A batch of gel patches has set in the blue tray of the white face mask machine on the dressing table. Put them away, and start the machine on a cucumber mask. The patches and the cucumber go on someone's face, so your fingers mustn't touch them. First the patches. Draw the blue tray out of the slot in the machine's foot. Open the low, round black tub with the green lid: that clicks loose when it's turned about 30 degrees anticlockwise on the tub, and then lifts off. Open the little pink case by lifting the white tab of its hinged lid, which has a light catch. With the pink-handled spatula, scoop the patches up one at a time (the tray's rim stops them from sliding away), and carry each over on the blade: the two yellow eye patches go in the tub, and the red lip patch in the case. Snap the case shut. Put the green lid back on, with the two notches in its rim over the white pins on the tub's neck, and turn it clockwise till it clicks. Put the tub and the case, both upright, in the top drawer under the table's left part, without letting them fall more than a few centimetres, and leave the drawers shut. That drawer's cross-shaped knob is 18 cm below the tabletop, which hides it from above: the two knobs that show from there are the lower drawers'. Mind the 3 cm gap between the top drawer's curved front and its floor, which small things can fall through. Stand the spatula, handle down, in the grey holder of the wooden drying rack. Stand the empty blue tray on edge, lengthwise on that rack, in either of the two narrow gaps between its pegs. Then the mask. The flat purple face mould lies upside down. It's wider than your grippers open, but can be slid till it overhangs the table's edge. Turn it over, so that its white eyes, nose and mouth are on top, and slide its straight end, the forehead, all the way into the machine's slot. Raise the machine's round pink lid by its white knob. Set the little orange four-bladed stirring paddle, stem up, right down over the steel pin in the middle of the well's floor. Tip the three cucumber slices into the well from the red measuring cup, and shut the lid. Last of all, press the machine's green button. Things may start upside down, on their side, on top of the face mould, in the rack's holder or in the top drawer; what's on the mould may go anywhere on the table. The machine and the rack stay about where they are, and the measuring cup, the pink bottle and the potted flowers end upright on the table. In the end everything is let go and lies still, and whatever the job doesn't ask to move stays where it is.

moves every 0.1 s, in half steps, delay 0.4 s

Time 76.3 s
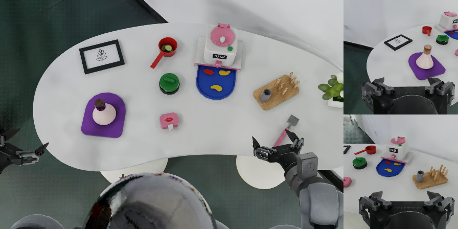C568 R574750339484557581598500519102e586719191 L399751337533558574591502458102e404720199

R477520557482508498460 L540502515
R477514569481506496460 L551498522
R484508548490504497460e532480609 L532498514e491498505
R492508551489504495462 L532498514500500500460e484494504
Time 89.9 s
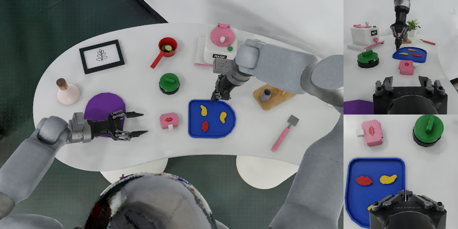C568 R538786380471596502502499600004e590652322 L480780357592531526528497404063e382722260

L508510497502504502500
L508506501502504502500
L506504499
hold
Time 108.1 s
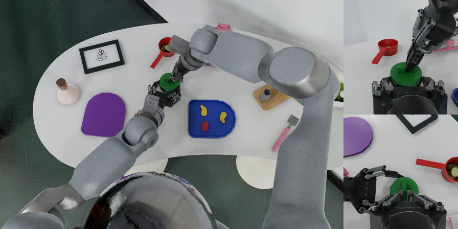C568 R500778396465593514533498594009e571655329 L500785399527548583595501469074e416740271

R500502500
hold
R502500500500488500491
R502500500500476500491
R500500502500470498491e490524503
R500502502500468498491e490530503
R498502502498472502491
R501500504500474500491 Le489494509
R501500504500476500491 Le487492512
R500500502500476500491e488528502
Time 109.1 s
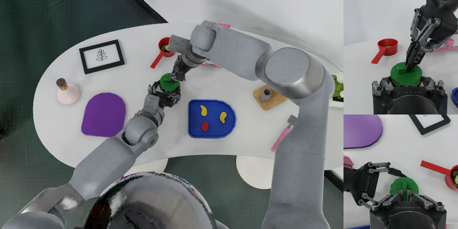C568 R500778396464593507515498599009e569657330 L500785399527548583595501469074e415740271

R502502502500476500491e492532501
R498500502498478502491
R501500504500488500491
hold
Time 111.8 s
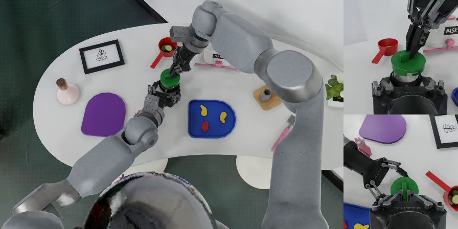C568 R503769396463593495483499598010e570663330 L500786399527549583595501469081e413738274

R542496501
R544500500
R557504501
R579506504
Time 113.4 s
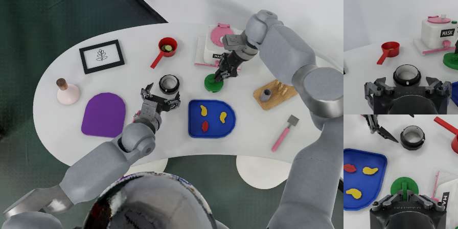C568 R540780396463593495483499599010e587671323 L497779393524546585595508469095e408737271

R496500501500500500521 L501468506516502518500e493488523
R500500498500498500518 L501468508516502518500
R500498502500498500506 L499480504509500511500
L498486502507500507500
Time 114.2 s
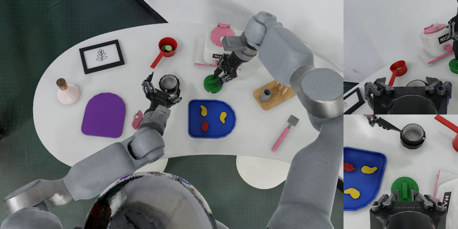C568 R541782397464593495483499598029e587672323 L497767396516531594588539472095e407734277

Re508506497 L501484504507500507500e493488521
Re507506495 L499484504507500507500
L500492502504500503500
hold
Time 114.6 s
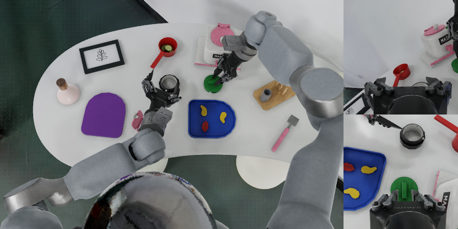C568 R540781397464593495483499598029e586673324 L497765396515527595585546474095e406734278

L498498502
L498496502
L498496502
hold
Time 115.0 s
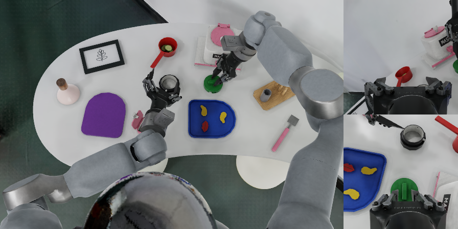C568 R540782397464593495482499598029e586674323 L497763397514524596583550475095e406732281

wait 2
L498480502512502513500
R500500498 L496462502521504526500
R508478501 L496462501524504531500
R517454504 L498462500526502529500
R517454504506498497500 L500464498526502529500
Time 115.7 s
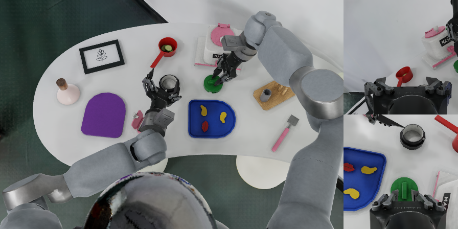C568 R540782397464593495482499598029e587673323 L496762397514522597582552476095e406732281

R510470497507492493500 L498466496526502529500
R502482488505488491500 L496466497526504529500
R503482490507490491500 L497468494526504529500
R512482484507490491500 L495468495526502529500
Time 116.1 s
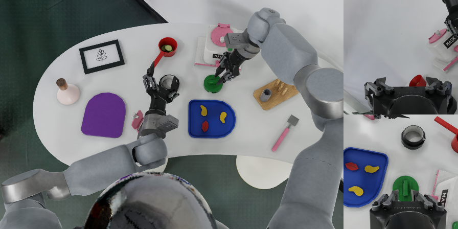C568 R543777397464593495482499598029e589671323 L496753397513507599569571486095e404730285

R517482474507488489500 L497470494526502529500
R520484469507486489500 L497472492526504529500
R518482467507486489500 L497472492526504529500
R524486465507488489500 L497474490526504529500
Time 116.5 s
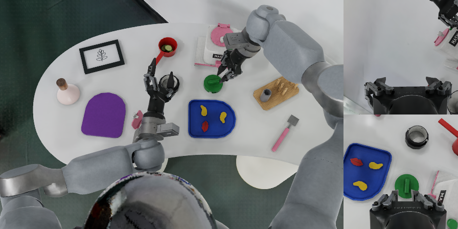C568 R544773395470595497476496597029e593665321 L495744396516490598553585500095e402727288

R523488461507488491500e541482473 L499474490528504529500e488492500
R527490458507488491500e542486468 L497476488528504529500e487494496
R523490457505488491500 L495484489524502527500
R523490457505488491500 L496486486524502529460
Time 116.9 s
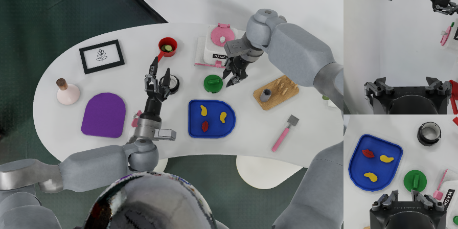C568 R549770389479598499467493594029e599659317 L495737394522475594534592517095e400724291

R527494456507490491500 L498478486528504529460
R529494456507490491500 L492488487526504527460
R526494454505488491500 L493490489526504529469
R527496456505490493500 L496488486526504529481
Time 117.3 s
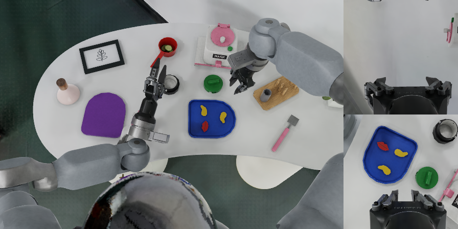C568 R555768381486599502459492591029e607655312 L496731391532461587516592535091e397721291

R529498456505490493500e534498463 L494488487526504527490
R530500454505490491500e533500462 L496494484524504527500
R526500454503490494500 L498492486526506527500
R525500455503490494500 L498492484526506527500
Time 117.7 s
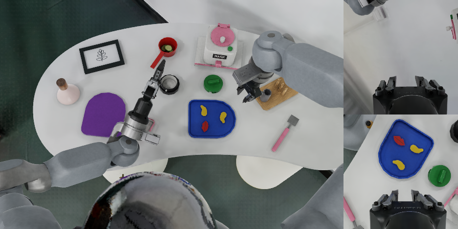C568 R561767373492600506452491587029e613651305 L496726387545452576500585553043e393720289

R529500456505492491500 L500496482526506529500e484494486
R527502456505490491500 L500498484526506527500e484496484
R527502456505490491500 L496500486525506525500
R529504456505490491500 L500504484526508527500
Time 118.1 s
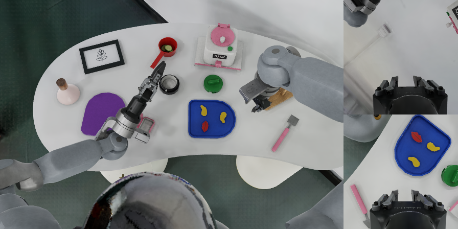C568 R568768364498600509446491584029e620650298 L497724383558449564487571569037e389718288

R529504456505490493500e529508456 L502502482526508529500
R529506456505490491500e528512454 L503504479526508529500e486496484
R528510454505490491500 L503506479524508527500e489504475
R525512457505488491500 L500510484523506525500
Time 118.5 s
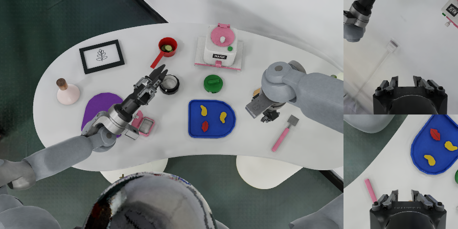C568 R575768356504599513440492580030e625649291 L498723379571451550479553582037e386715286

R529512456505488491500 L504512481524508527500
R524510465507488491500 L506512483524510529500
R522514467507488491500 L505514479524510529500e492500487
R519514471505488491500 L509518479524510527500e496510480
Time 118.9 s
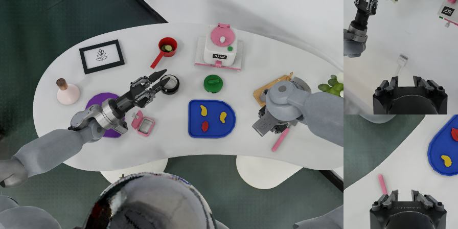C568 R582769348510598518433493574030e629651283 L499724373584459536476531592037e383713285

R521514471505488489500 L507518479523510525500
R514512482505490491500 L510518481521510524500
R506514485503494494500 L506514487517508520500
R503510494503494496500 L508516487512508517500e503510490
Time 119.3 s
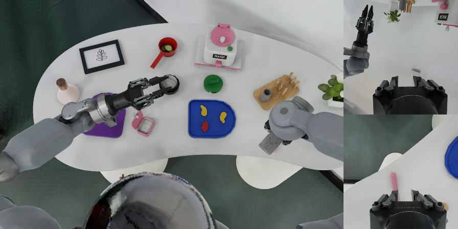C568 R587772342516596524427495568030e632651276 L501728369594474522479509597037e380709286

R499508494 L507510491507504511500e506520483
R499506496500496498500 L505504495505502505500
R502508498502496498500 L507506491505504507500
R501508496502496498500 L507506493507504507500
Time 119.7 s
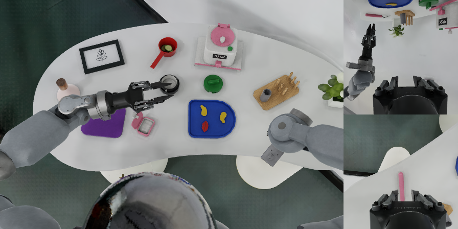C568 R591774339520594529423497563030e633652274 L503733365598487513486492599037e379708286

R501508494500496498500 L505504493507504507500e505510493
R501506496501496496500 L505508493507502507500e505514489
R502506498 L505504493505502505500
R498504496 L505502493
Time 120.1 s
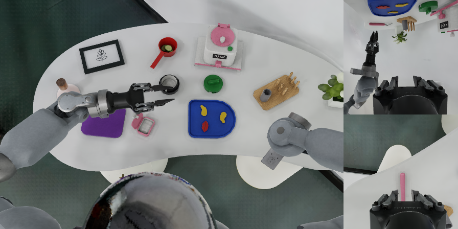C568 R591775339521593530421498561030e633652275 L504735363599493509490487599037e379710284

R498502498 L504498498
hold
hold
hold
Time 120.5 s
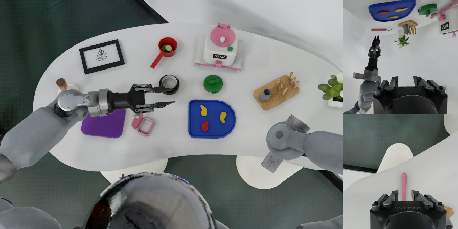C568 R592776339522592532420499560030e633653275 L504736362600498507492483598037e380711283

hold
R505522505
R510542513500498500500
R516542512
R513534510
R509524507
R507518505
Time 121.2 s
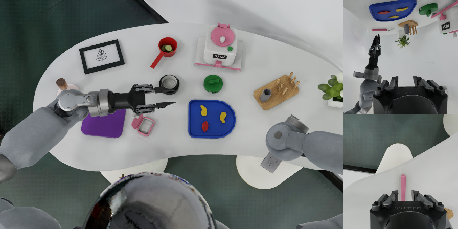C568 R592779339522592532420498559030e632653277 L504736361600498507493482598037e380710283

R504508503
R502502502
R502500502500500500470
R502500502500500500470
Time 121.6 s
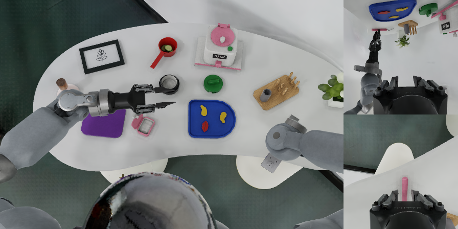C568 R594785341522592532419499559030e631655280 L504736361600498507493482598037e380710283

R500500502500500500481
R500500502500500500487
R500500502500500500487
R502500502500500500487
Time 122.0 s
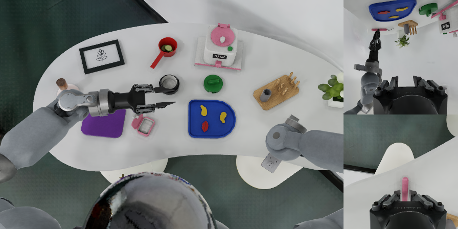C568 R594786341522592532419499559016e631656281 L504736362600498507493482598037e380710283

R502488500
R500476500
R496462502494504513490
R492456503489508526490e525494430
R492444515490512532490e525498426
R486442514488512534490
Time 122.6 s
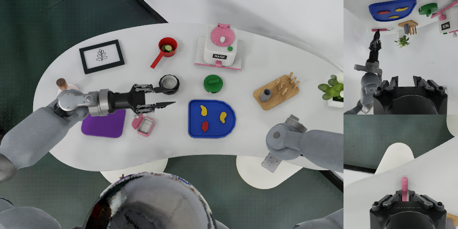C568 R594785341522592532419499559013e631655279 L504736362600498507493482598037e380710283

R478438521488512534490
R474440521486512534490
R467442524486510534490
R465444525488512532490
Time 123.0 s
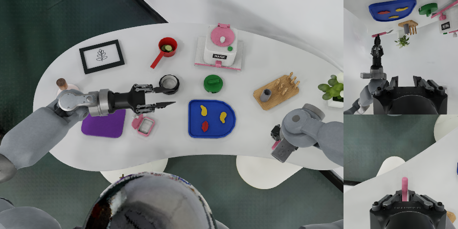C568 R591777340506598521423491563013e635654269 L504736362600498507493482598037e380710283

R457444526486512532490
R451446524486510532490
R447448527486510532490e495510521
R443450525486510534490e495514523
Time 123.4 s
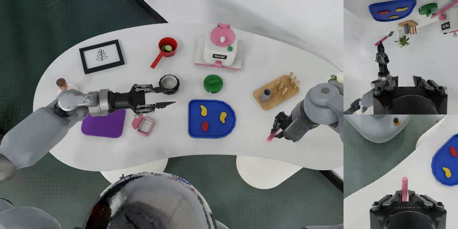C568 R583766342481598510432480570013e636652266 L504736362600498507493482598037e380710283

R437452524486510534490
R436454522484510532490
R438458522486508530490
R442464521487508528490
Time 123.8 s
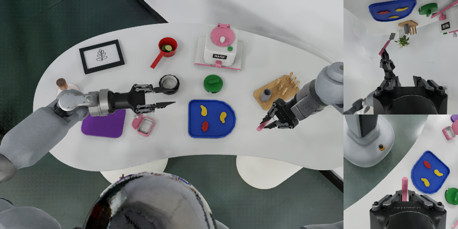C568 R571755345458591501443473578013e635652269 L504736362600498507493482598037e380710283

R458474515491506521490e494520519
R458476515491504521490e494526519
R446468517487508528490
R456476516491506521490
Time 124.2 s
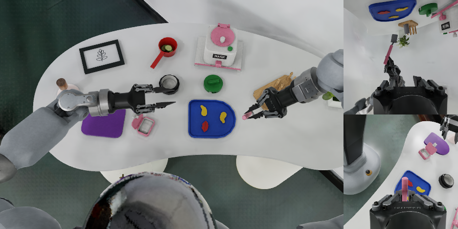C568 R557746349437578496456469584014e633653276 L504736362600498507493482598037e380710283

R456478516491506521490
R444470517487506528490
R455478512490504519490
R455482514490506519490e492536515
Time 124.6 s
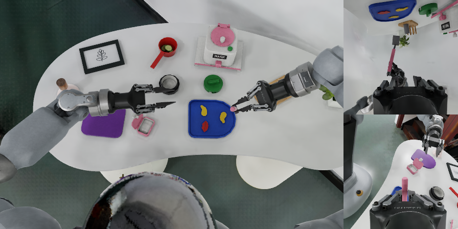C568 R547740352425565493465469589014e631657280 L504736362600498507493482598036e380710283

R444472517487508528490e490546515
R457482511489506524490
R465486510492504519490
R463482513492506519490
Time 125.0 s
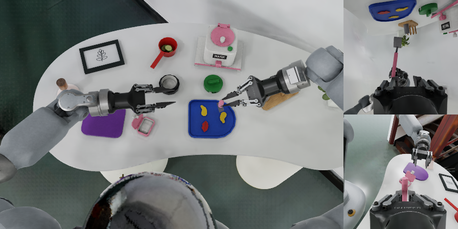C568 R537735355415552492474471592014e629660285 L504736362600498507493482598036e380710283

R463484511490504519490
R473488509494504515490e493532505
R481492508495504511490e496532501
R483490506495504511490
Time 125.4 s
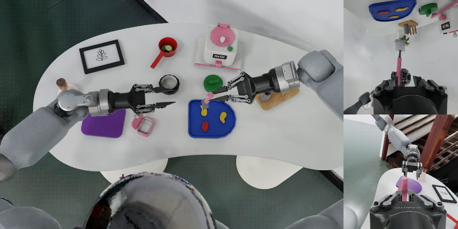C568 R527731357407537493483475595014e627667288 L504736362600498507493482598036e380710283

R484492504495502511490
R486494504497502508490
R488494503497502506490
R489492505497502506490
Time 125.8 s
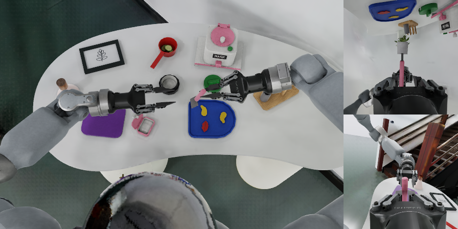C568 R522729359404527494488478597014e626672289 L504736362600498507493482598036e380710283

R489492505499502506490e496526499
R491494505499502506490e498528496
R494496503
hold
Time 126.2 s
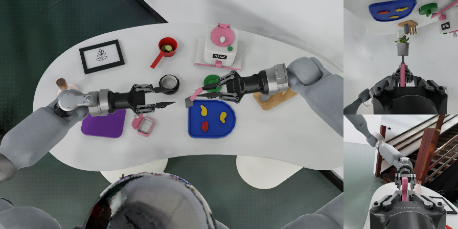C568 R519728359402521494490481598014e625674290 L504736362600498507493482598036e380710283

R500496502
R500496502
R500496502
hold
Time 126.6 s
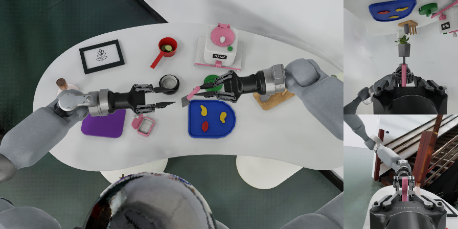C568 R517728360402518495492481598014e624677290 L504736362600498507493482598036e380711283

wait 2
L520504501
L538506501500502502500
L544506500
L524504501e518520500
L516504502e517522494
L516504502
L520502499
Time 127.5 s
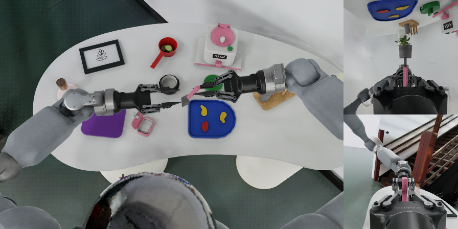C568 R517728360402518495492481598014e624677290 L510736362600499506493482598036e382712285

L514504502
L512504500
L508504501
L508504501e511514495
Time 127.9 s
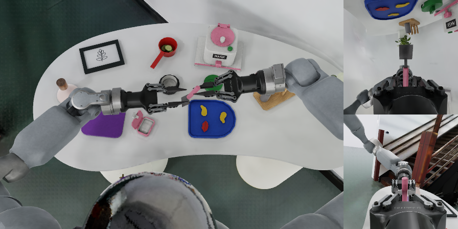C568 R517728360402518495492481598014e624677290 L514736362600499506494482598036e385716285

L508502503e513516494
L510502501
L506504499
L504504499
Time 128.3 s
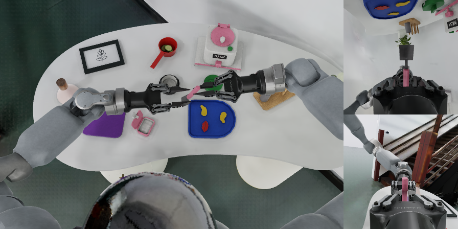C568 R517728360402518495492481598014e624677290 L516737362600499506494482598036e387717286

L500504500
L500504498500500500464
L500504498500500500464
L500504500500500500474
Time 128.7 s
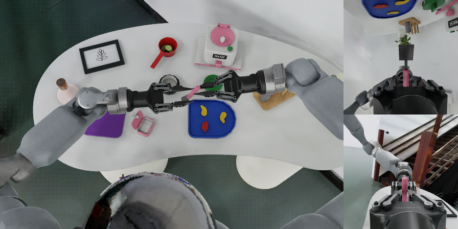C568 R517728360402518495492481598014e624677290 L518736362600499506494482598036e389719285

L500504500500500500487
L498504498500500500487
L498504498500500500487
L498504498
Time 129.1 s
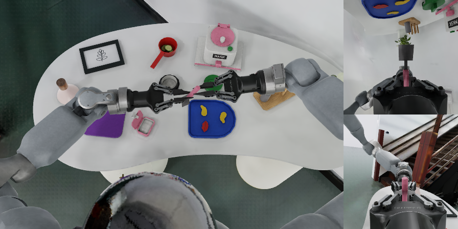C568 R517728360402518495492481598014e624677290 L518736362600499506494482598014e389719285

L498504498
L498504498
L500504498
hold
R500500500500500500523
R500500500500500500523
R500500500500500500520
R502500500500500500506
hold
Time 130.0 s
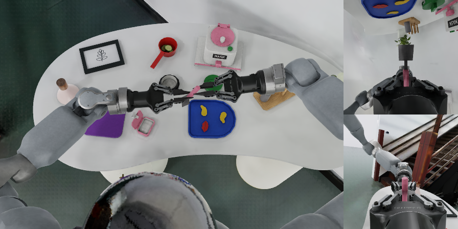C568 R517728360402518495492481598015e624677290 L518737362600499506494482598014e389719285

hold
hold
hold
hold
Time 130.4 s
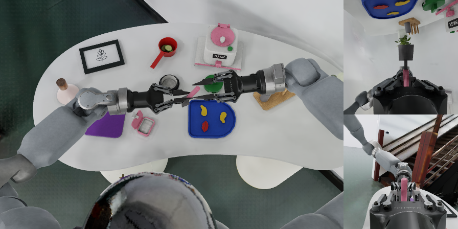C568 R517727360402518495492481598035e624677289 L518737362600499506494482598014e389719285

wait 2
R520498501
R538494501
R551492508
R551492508
R556494511497510492500e520498465 L527510503497500508490
R560496513492520487500e531488446 L555522503494502519490
R566494514490524487500 L566514498496504517490
R568500512490520485500 L560510498498502514490e531510522
